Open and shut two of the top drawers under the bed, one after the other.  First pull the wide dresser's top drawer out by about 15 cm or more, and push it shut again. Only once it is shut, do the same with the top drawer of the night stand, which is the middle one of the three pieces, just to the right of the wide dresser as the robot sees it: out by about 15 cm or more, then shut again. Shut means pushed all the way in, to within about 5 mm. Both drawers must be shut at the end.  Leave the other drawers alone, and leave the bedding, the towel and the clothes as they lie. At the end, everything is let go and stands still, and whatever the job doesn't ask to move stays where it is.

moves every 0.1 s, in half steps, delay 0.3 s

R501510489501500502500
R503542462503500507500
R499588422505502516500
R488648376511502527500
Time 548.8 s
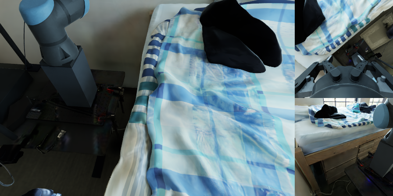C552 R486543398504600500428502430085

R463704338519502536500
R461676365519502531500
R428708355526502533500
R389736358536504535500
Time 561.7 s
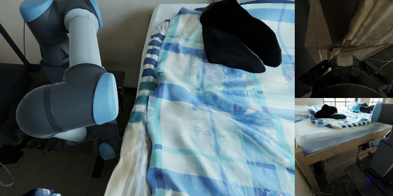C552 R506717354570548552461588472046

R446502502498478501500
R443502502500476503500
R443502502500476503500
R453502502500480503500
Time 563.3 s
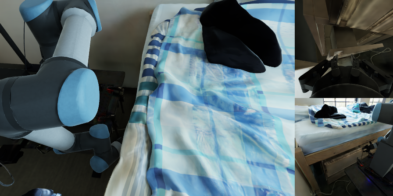C552 R485717356550548572472588461046

R461502496498484501500
R465502495497484500500
R468502495497486500500
R469502494497488500500
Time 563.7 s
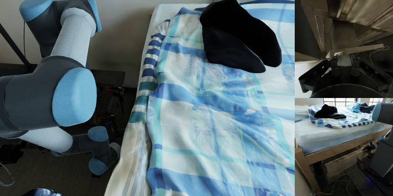C552 R480717357544548576475588459046

R472502494497488500500
R474504493498488501500
R477504493498490501500
R477504493498490501500
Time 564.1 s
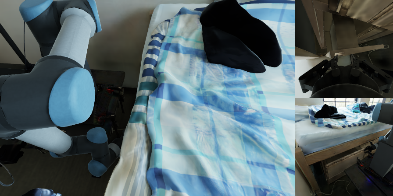C552 R477717357541548578478588457046

R478502492497492500500
R481502492497492500500
R481502492497492500500
R483502491497492500500
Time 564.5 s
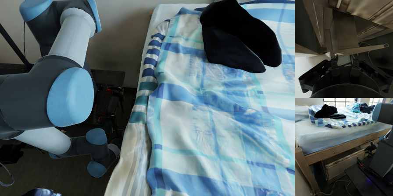C552 R474717357538548579479588457046

R485502491497494500500
R485502491497494500500
R485502491497494500500
R485502491498494501500
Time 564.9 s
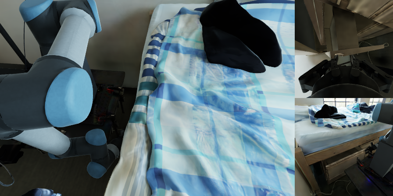C552 R473717357535548580480588456046

R485504491498494501500
R487504490
R487504490
R487502490497496500500
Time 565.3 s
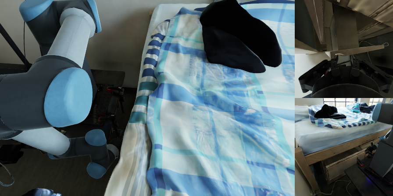C552 R472717357534548581481588456046

R487504490496494501500
R488504492496494501500
R490504490
R493504491
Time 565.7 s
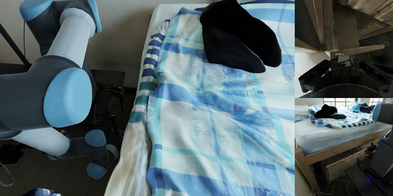C552 R470717357533548582482588456046

R493504491
R494504489
R500500500500500500500
hold
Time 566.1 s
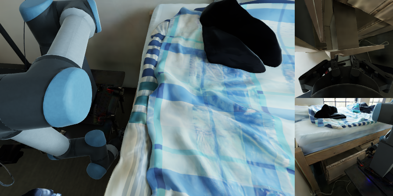C552 R470717357532548582482588456046

R500498500
R500496497
R499496498
R499494496
R499494496
R498494494
R498496494
R498496494
R498496494
R498496494
R498498494
R499498496
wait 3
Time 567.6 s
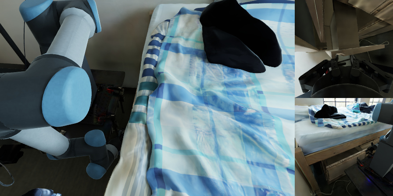C552 R470716357532548582482588456046

R513502497500506500500
R525502496500510500500
R536504494499516498500
R546504494497520500500
R551504493497522500500
R543504496499518498500
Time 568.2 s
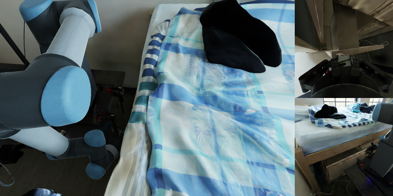C552 R471716356534548581481588456046

R543504499500518500500
R544504501500518500500
R548504503500520500500
R551504503500522500500
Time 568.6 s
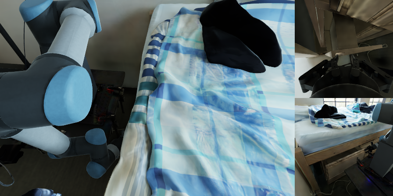C552 R476716355540549577477587457046

R554504503500524500500
R544504503502518499500
R544504503502518499500
R544504503502518499500
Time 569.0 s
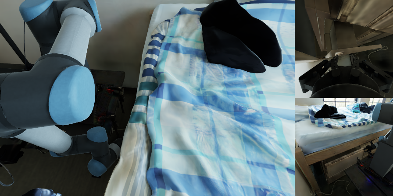C552 R482716355547549574474587458046

R547504504503520500500
R549504504501522502500
R552504504501524502500
R542504505500520500500
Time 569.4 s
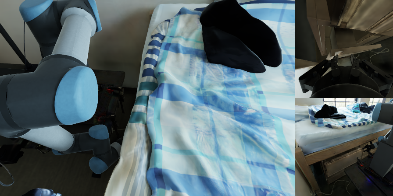C552 R487716354552549570471587460046

R543504506502518499500
R543504506502518499500
R545504505502518499500
R545504505503520500500
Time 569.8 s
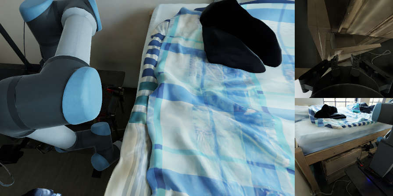C552 R493716354559549564467587463046

R543502506503518500500
R541502506503518500500
R533502507502514499500
R532502508502514499500
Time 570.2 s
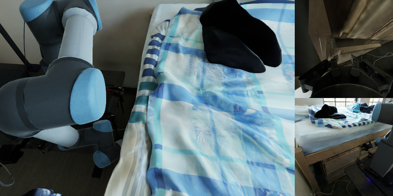C552 R498716353564549560464587466046

R529502508502512499500
R526502507502512499500
R526502507503510500500
R525502508501510502500
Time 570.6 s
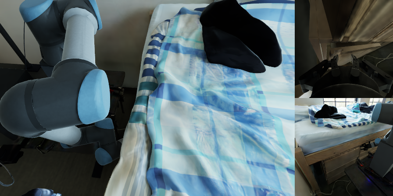C552 R501716353567549556463587468046

R522502508501508502500
R519502508500508500500
R517502509502506499500
R517502509502506499500
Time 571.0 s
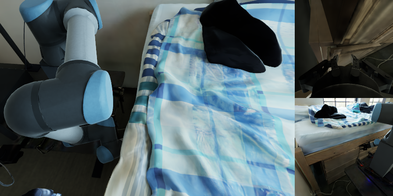C552 R504716353569549553461587470046

R515502509502506499500
R515502509
R512504508
R512504508503504500500
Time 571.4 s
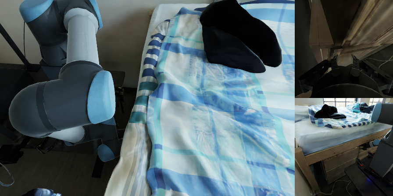C552 R506716353570549551461587470046

R512504508
R512504508503504500500
R511504507
R511504507502504499500
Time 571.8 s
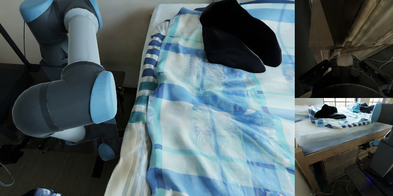C552 R507716353571549550460587471046

R511504507
R511504507502504499500
R512504506
R512504506500504500500
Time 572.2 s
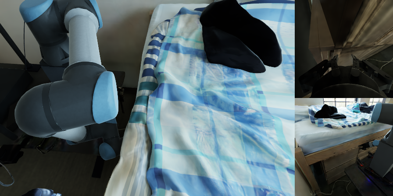C552 R508716353572549549460587472046

R509504505
R507504505
R505502506
R503502507
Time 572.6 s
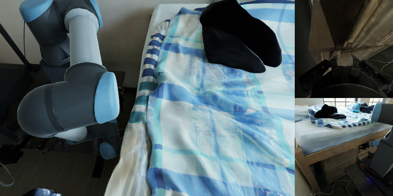C552 R509716353573549548459587473046

R503502507
R502502506
R501502507
R501502504
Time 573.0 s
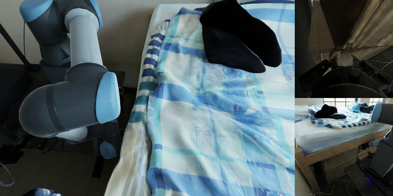C552 R509716353573549547459587473046

hold
hold
hold
hold
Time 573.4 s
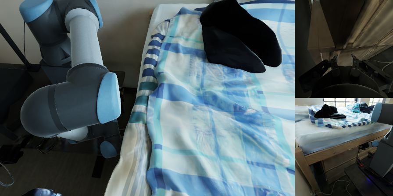C552 R510716354573549548459587473046

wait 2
R502500499
R503500498
R503500498
R503500498
R504500499
R504500499
R506500498
R506500498
R500500500
hold
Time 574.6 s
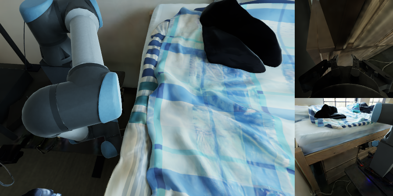C552 R510717354573549548459587473046

R497500500
hold
R484498500
R458496502
R445492505500502500500
R451492503
R464492500
R479494499
